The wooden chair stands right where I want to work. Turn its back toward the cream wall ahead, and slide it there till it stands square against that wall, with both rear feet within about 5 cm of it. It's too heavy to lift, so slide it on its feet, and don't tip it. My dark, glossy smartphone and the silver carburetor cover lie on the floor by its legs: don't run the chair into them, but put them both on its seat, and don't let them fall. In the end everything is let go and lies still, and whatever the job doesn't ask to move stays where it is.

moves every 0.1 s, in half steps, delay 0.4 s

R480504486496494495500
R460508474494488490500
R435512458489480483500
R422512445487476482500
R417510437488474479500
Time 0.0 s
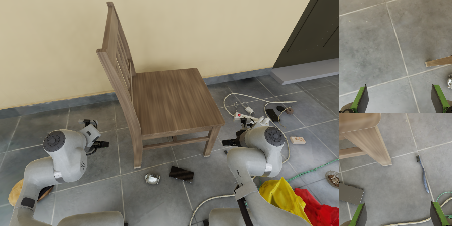C548 R588693370498589546600499505087e579647221 L410693364499588548600500503088e430647215

R416508432489474481500
R418510431490474482500
R418512431489474483500
R442510447494482490500
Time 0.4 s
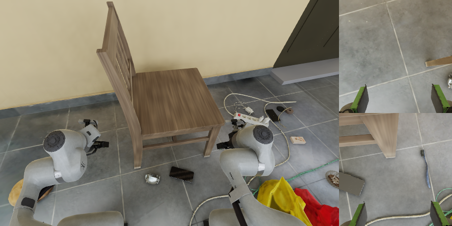C548 R578696366502592539598491516087e581648220 L410693364499588548600500503088e430647215

R440514448492480491500
R435518445491480492500
R424524439488476489500
R420528437487472488500
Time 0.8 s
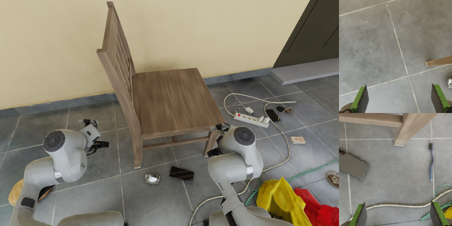C548 R566698358507594533594483530087e584650219 L410693364499588548600500503088e430647215

R418532438485470489500
R424534441484470490500
R425542449482468491500
R424550454482464491500
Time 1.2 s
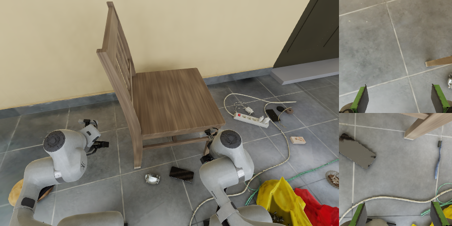C548 R557701351510595529588479541087e588650219 L410693364499588548600500503088e430647215

R432550460481466493500
R434560469480464496500
R435568479480462498500
R444564490484466500500
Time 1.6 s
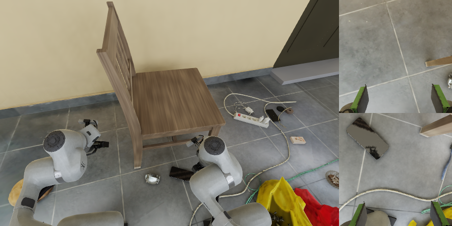C548 R546707344511596524580477556087e593649221 L410693364499588548600500503088e430647215

R450572506484466503500
R455578518485464507500
R461574522487466509500
R469578532486468512500
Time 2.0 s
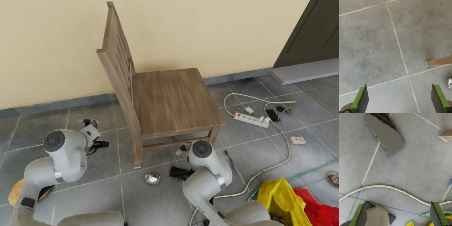C548 R538715340511598518568479571087e595644227 L410693364499588548600500503088e430647215

R473578539486468514500
R475580545486468514500
R479562534488478513500
R482564534489480512500
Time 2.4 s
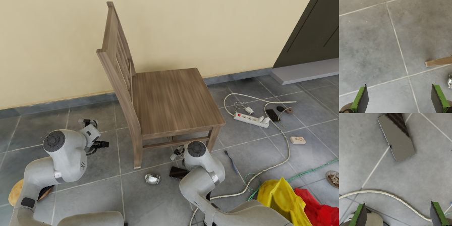C548 R534726343507599515555484582087e594636236 L410693364499588548600500503088e430647215

R480566538490480513500
R481574545492478515500
R483562536493484514500
R484570534493486511500
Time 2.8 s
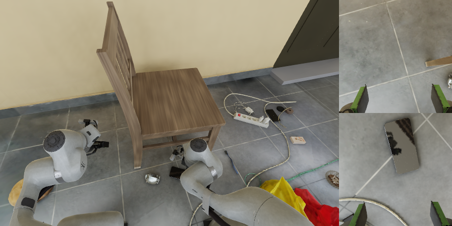C548 R532737350500600510545491589087e590629248 L410693364499588548600500503088e430647215

R483574533495486512500
R482578534496486511500
R484562527495490510500
R486560520495492507500
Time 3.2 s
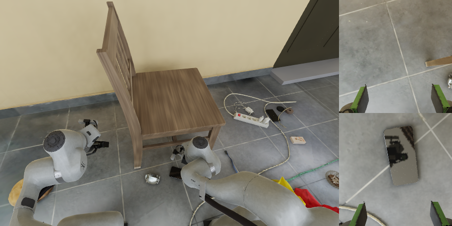C548 R532746356494600507537495593087e586624261 L410693364499588548600500503088e430647215

R484552519498494507500
R481546518500496506500
R483542517500496506500
R485530513
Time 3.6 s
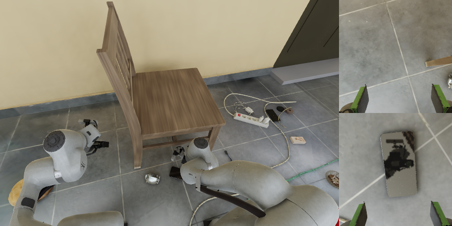C548 R531757359490599505531498595087e581621273 L410693364499588548600500503088e430647215

R486526512
R486520512
R488518510
R488518510
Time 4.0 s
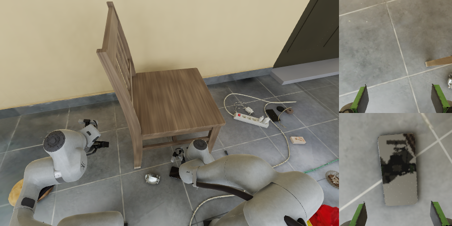C548 R530764361489599505530499595087e577621282 L410693364499588548600500503088e430647215

R488518508
R488520508
R488514508
R491508508
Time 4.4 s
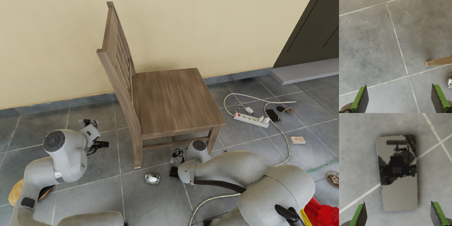C548 R530767362489599504529499596087e575621286 L410693364499588548600500503088e430647215

R491502508
R491500508
R492498506
R492498506
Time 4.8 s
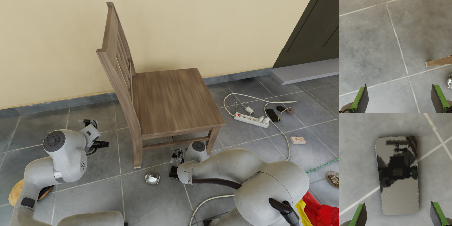C548 R529769362489599504529499596087e573621289 L410693364499588548600500503088e430647215

R494500505
R495500504
hold
hold
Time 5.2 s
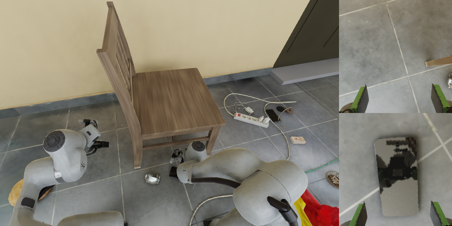C548 R529769362488599504529500596087e573621289 L410693364499588548600500503088e430647215

hold
hold
hold
hold
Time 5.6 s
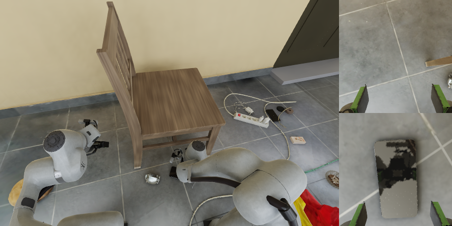C548 R528769363487599504529500596087e573621290 L410693364499588548600500503088e430647215

R497516500
R493532501500498500500
R490552503
R490566503499496498500
R491568505
R492568506
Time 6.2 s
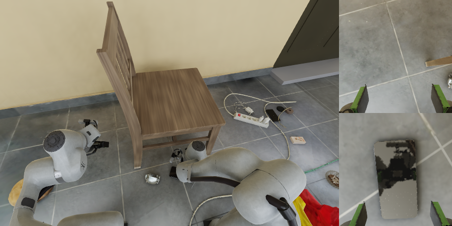C548 R527770363487599505529499596087e571622292 L410693364499588548600500503088e430647215

R492558506
R490552503
R490542501
R493534501
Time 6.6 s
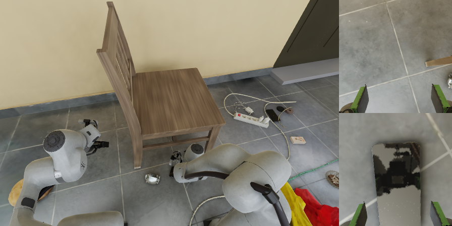C548 R527779363487599504528500596087e565624299 L410693364499588548600500503088e430647215

R496526501
R497518503
R498510504
R498504501
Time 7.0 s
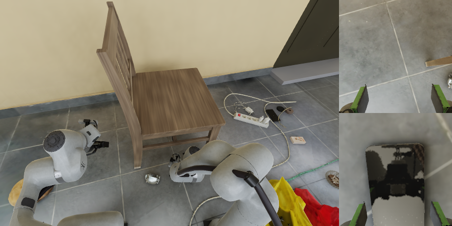C548 R526786363487599504528499596087e559627307 L410693364499588548600500503088e430647215

hold
hold
R497496500500498503460
R497496500500498503460
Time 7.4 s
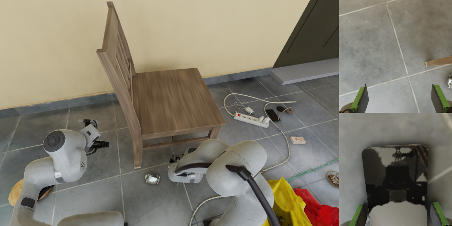C548 R526789364488599504527500596087e557629310 L410693364499588548600500503088e430647215

R498498501501498502460
R503504497499500498460
R503504497499500498460
R502502496499500498460
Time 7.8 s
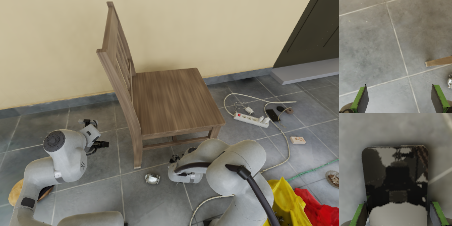C548 R525788364487599504527499596077e557629310 L410693364499588548600500503088e430647215

hold
hold
hold
hold
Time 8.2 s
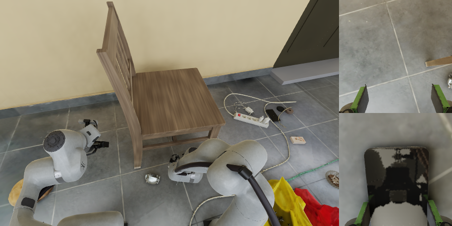C548 R525788364487599504527500596078e558629310 L410693364499588548600500503088e430647215

hold
R502502496
R502502496
R502502496
R503488495
R504474492
R504458489
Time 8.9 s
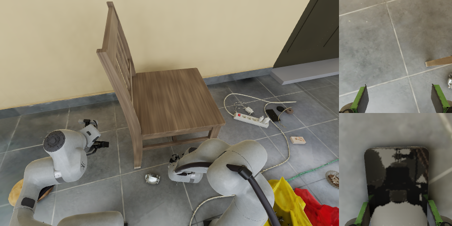C548 R525788364487599504526499596078e558629310 L410693364499588548600500503088e430647215

R504442486
R501442486
R498446488502500506490
R495454491502500506490
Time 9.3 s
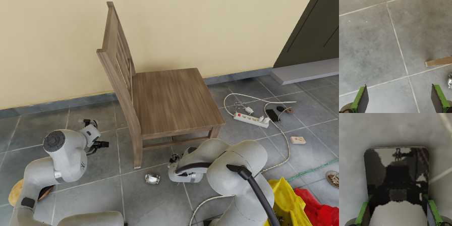C548 R526788364488599503526500596078e558628309 L410693364499588548600500503088e430647215

R495464491502500506490
R495470494
R493472495
R492472496
